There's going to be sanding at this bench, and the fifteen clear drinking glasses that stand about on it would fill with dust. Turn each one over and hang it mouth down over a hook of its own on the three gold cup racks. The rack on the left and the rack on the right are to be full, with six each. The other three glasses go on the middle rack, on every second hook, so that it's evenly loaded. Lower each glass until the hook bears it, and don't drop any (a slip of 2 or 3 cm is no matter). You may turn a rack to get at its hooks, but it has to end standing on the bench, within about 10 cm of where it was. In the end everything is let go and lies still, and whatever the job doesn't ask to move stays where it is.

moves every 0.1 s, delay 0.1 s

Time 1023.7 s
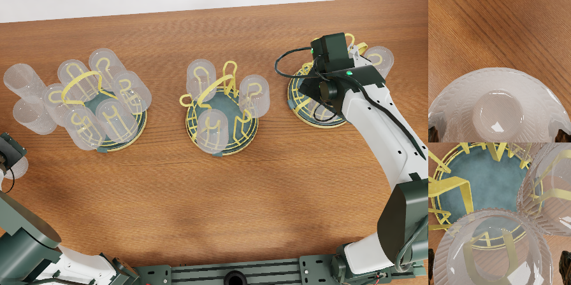C570 R568692352527588539581501441092 L367710319459584536566500575077

R501485504503501498500 L499442505506501502490
R500482504504501499500 L499429507509502502490
R500481507505501499500 L496435510511502504490
R500480506505501500500 L501437509511503502490
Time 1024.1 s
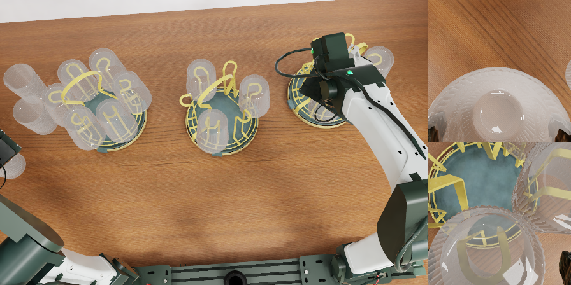C570 R569691351529588537580499441092 L368701319463586535566498575077

R499479506506501500500 L509441506510504497490
R499478506506501500500 L514436506511505495490
R499478506506501500500 L509439509513504498490
R498476506506501500500 L514439511514504498490
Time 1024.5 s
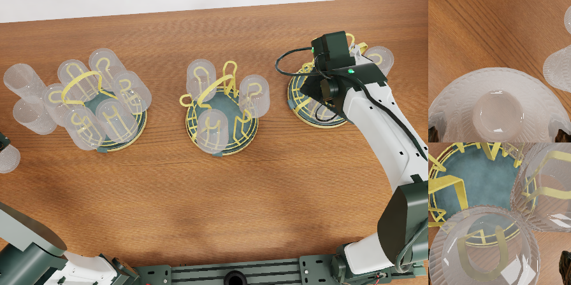C570 R569690351529588537580499441092 L370690319470588538567491573077

R498475505506501500500 L522441509513505495490
R497474505506501500500 L528440508513505493490
R497476506506501500500 L522445509514504496490
R497476507506501500500 L527446510515504495490
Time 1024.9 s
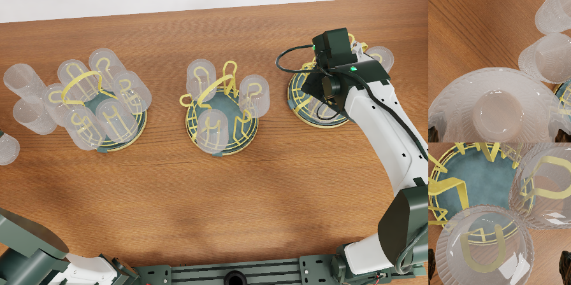C570 R569687351529588537580498440092 L376678321480587544569480570077

R498476506506501500500 L536450510514505492490
R497474506506501500500 L543449510514506489490
R497477506506501500500 L535453510514505493490
R498475508507502500500 L539454512515506492490
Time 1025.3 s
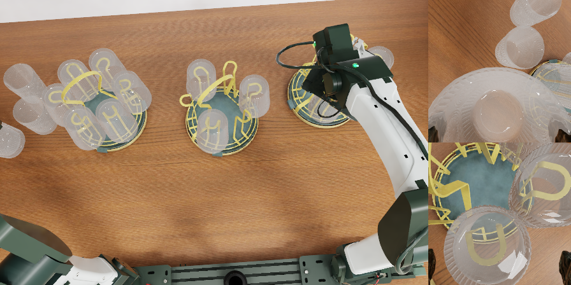C570 R569684351529588537580499440092 L383671322491586550568469566077

R499475508506503499500 L546457511515506490490
R499473510506504499500 L553457512515507487490
R499478510506503499500 L543461510514506491490
R500483511505504499500 L544462510514506490490
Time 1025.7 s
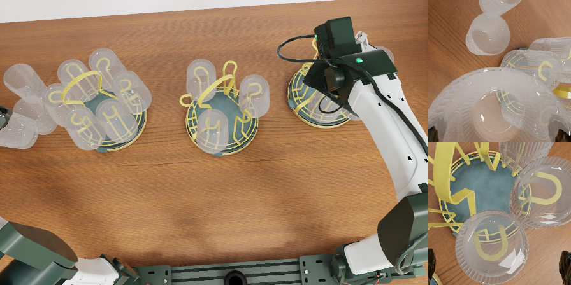C570 R569679352530587539579500439092 L394665324503583556567457561077

R501487511504505498500 L548464509514506488490
R501486513504506498500 L555463509514507486490
R502489514503506498500 L560464508515508484490
R502491514503506498500 L562468506514508482490
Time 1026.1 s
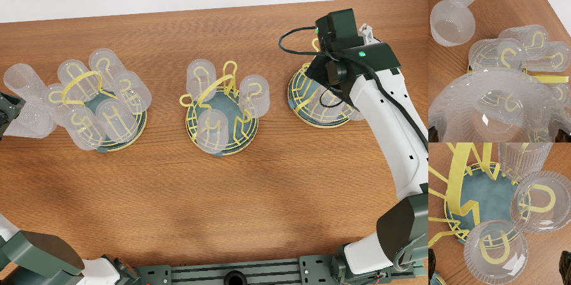C570 R569676353532586539577500436092 L403660327512578562565447555077

R502491515503506498500 L562473504513508481490
R503492514503506498500 L562476504513508480490
R503492515503506498500 L562475504513508480490
R503493514503506498500 L561475503513509479490
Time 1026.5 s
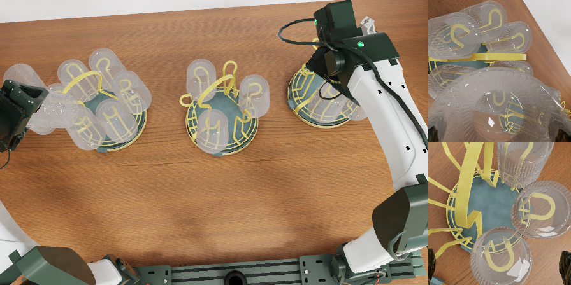C570 R570674356535585538573500432092 L419656330528568568559432544077

R504493515503506497500 L562475502512509479490
R505493514502507497500 L562476501511509478490
R505494514502507497500 L563477500510509478490
R505494515503507498500 L563477498510509477490
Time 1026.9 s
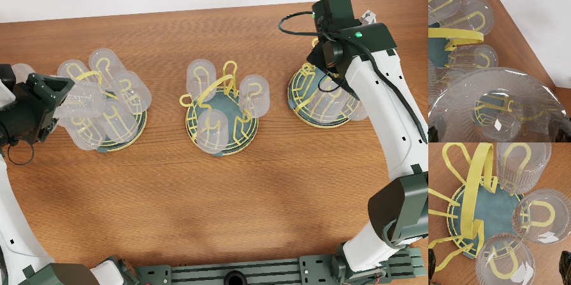C570 R571673359539585536570499429092 L434653334542556572551420532077

R506495515504507498500 L563479496509509477490
R506495515503507498500 L562480494507509476490
R504496512503505498500 L548483490503507480490
R505497513503505498500 L547485489501508480490
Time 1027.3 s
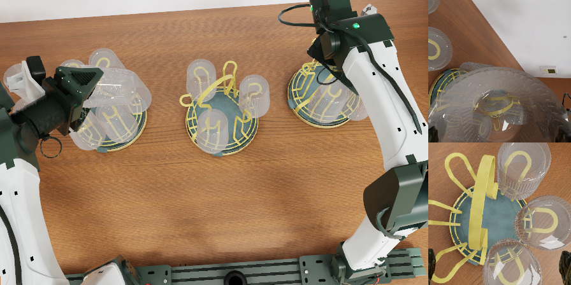C570 R571672361541584536567499426092 L449650338554541574540410520077

R506497514503506498500 L549485492503508481490
R508497516502506497500 L557485492504510481490
R508498513502506497500 L546488488501508483490
R509498514502505498500 L544489488499507483490
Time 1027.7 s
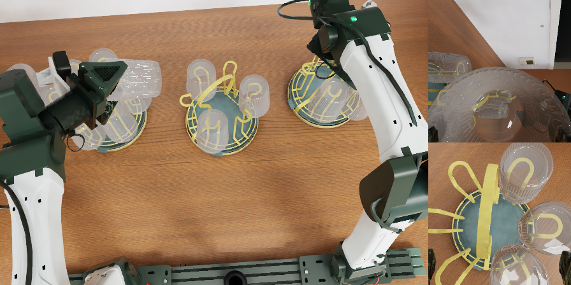C570 R571672364542583535565499424092 L460648340561529573531406512077

R510499515503505498500 L545489491501507484490
R511500516503506498500 L551489492502508483490
R510500514502505498500 L539492491499505486490
R509502514502504498500 L536494494497504487490
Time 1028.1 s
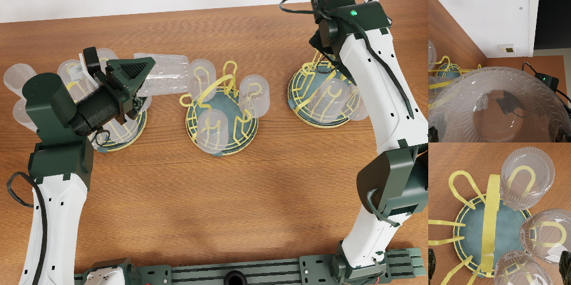C570 R573672367544583534563499422092 L474645341570516569519402503077

R509503513502503498500 L537492498499503488490
R510504514502503498500 L541493500500503488490
R509503514502502498500 L532501501497502489490
R508503513502502498500 L526505504495500492490
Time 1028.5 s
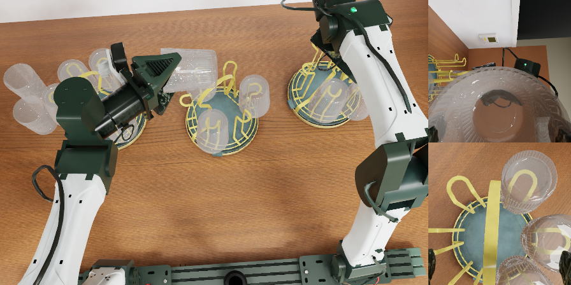C570 R574674368545583533562498421092 L487642341575505566509400498077

R507503512502502499500 L522503505496499494490
R506503512502501499500 L521499504498499495490
R506503511502501499500 L518496503500499496490
R505503510 L514494502501499496490
